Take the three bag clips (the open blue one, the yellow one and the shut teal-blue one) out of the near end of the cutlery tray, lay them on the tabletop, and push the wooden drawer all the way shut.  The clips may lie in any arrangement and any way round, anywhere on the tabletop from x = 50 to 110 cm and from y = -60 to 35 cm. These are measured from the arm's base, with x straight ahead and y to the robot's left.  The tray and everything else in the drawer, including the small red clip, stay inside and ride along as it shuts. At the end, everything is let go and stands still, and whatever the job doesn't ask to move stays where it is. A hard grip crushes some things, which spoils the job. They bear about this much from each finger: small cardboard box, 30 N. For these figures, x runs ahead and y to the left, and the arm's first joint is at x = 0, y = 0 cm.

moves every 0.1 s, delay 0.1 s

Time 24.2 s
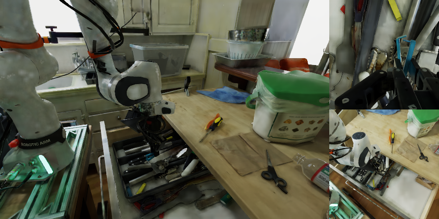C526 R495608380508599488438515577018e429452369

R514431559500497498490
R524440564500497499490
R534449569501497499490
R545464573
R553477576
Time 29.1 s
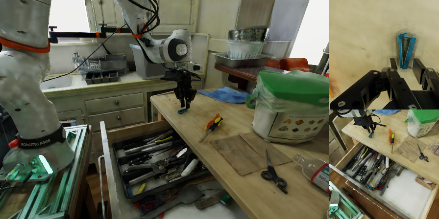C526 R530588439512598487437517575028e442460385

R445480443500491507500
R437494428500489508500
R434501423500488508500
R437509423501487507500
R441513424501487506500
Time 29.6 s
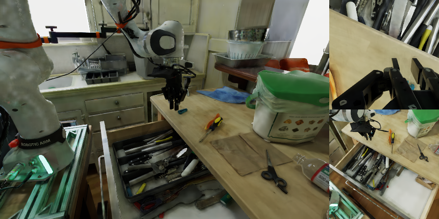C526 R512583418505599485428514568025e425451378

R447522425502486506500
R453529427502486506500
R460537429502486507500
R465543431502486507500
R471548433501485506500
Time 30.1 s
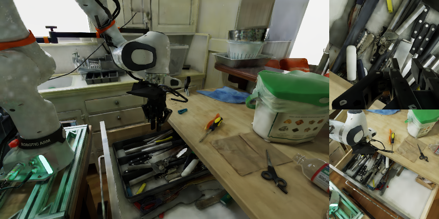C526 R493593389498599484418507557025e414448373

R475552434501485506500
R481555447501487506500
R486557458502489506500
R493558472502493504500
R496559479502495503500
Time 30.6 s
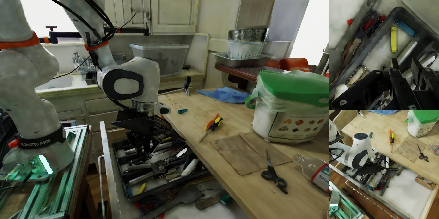C526 R483609366494598482410503544025e424450368

R500560486502498502500
R503562489
R506556493
R507550495
R509536497
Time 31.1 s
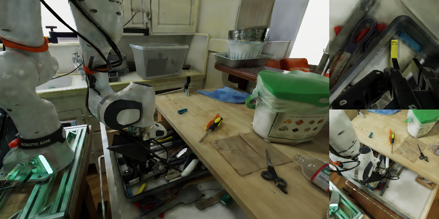C526 R479627361493599485409500542025e443459364

R509524498
R510514499
R509509499
R508507498
R507507498
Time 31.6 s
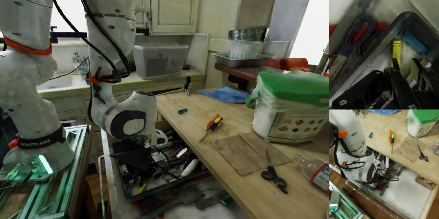C526 R480632361492598484409500542025e451464366

R505506499
R503506500
R502504500
hold
hold
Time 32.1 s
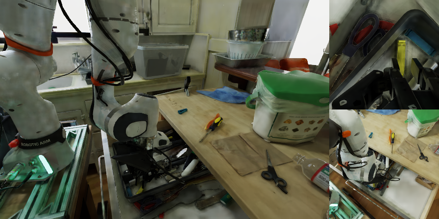C526 R481634360493598484409500542025e453466367

hold
R499498500
R499498500
R499498500
R499498500
R499498500
R499498500
R499498500
R499498500
R499498500
R499498500
R499498500
R499498500
R499498500
R499503500
R499508499
R499513498
R499518498
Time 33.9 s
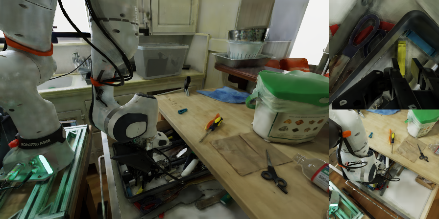C526 R481634360493599484409501542025e454466367

R499520499
R501520499
R503519499
R504517498
R504515498
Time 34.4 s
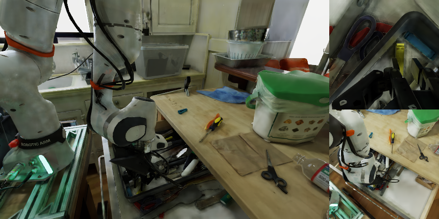C526 R480637360493599485409500542025e456468369

R504513499
R504511499
R505510499
R504510499
R504509499
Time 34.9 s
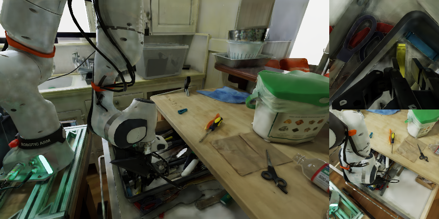C526 R480638359493599484409500542025e458470369

R502508500
R501505500
hold
hold
R500498500
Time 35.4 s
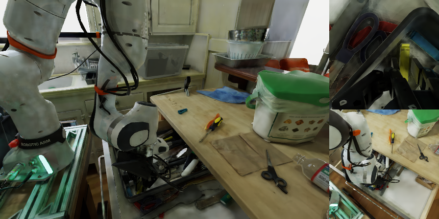C526 R481641359493598484409500541025e460472370

hold
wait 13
R499498500500500500475
R499498500500500500475
R499499499500500500478
R499499499500500500488
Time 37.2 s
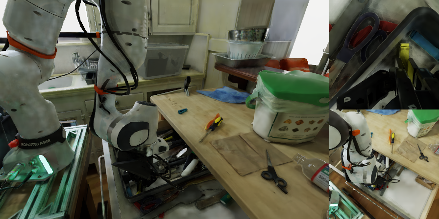C526 R481641359493598484409500542012e459472370

R500500499500500500489
R500500500500500500489
R500500500500500500489
hold
R501491501
R501482503
R502465505
R503450506
R504439509
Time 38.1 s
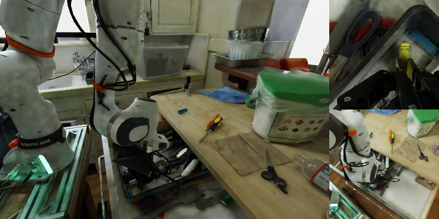C526 R482636361494599485409501542012e455467368

R504433511
R508431521
R512431530
R517432541
R521433547
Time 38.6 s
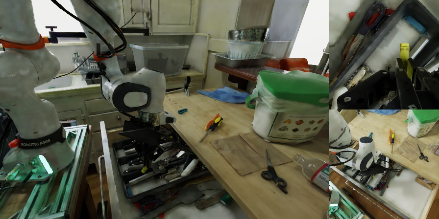C526 R488613369494599484410502544012e432453367

R526436551
R530438555501498502490
R537445559501498503490
R542452563502498503490
R550466566503499504490
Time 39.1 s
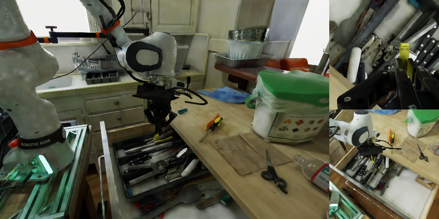C526 R499589386496598482409504542012e417448373

R555477568503500504490
R561493570503501505490
R566506571503502506490
R570514571503502506490
R573518569502501506490
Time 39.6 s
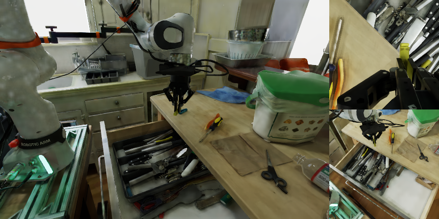C526 R519577407498598482409506541012e427451376

R567522562501501506490
R559525556501501506490
R544531544501501505490
R533535534501501504490
R520537524500500504490
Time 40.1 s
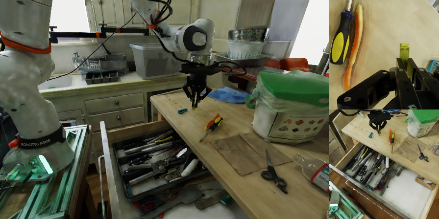C526 R539581424496599484409503542012e448463381

R512536517500500504490
R507529513500500503490
R505523512
R505517512
R504514512
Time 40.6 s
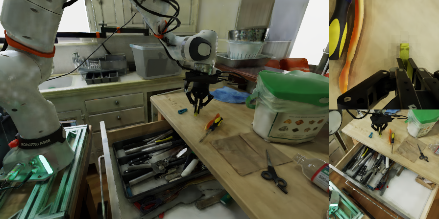C526 R542590426494598483409502542012e455469383

R504512512
R504512511
R504511511
R504511511
R504511512
R503511511
R502508508
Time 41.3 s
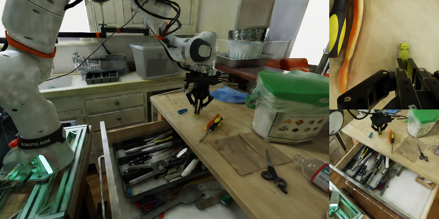C526 R543591428494598483409501541012e456470384

R502504504
hold
R500498500
R498498499
R497499500
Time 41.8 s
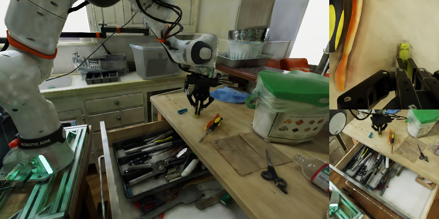C526 R544593429493598483409501542012e458472385

R497499500
R497499500
R497499500
R497499500
R497499500
R497499500
R497499500
R497499499
R498499499
R498499499
R499498499
R499498499
R499498499
R499498499500500500514
R499499499500500500510
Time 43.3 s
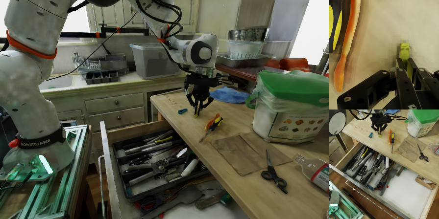C526 R543593429493598484409500542012e458472385

R500490501500500500510
R501481502
R492468496501497501500
R482458489501494502500
R462467470502489504500
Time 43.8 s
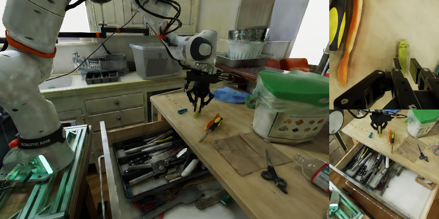C526 R543588430494599484409501541021e455469384

R444480453502485505500
R431493439503482505500
R426500435503481504500
R425504434504480503500
R426505436504479502500
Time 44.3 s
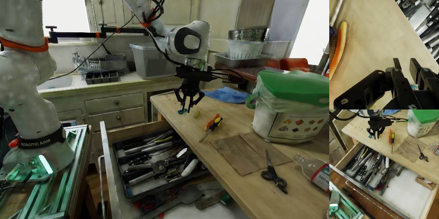C526 R524582413489598486403493524021e439457377

R430511437505478502500
R434516436505477502500
R441524436505475503500
R447531436505474503500
R453537437506473503500
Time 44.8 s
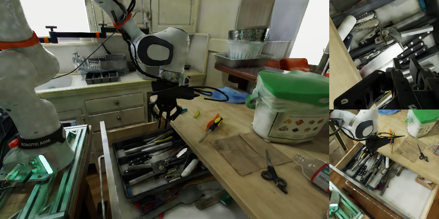C526 R499589388486598489401486497021e420449373

R457542439507473504500
R462546443506473504500
R467549447505473504500
R477550459504478503500
R484552470503484502500
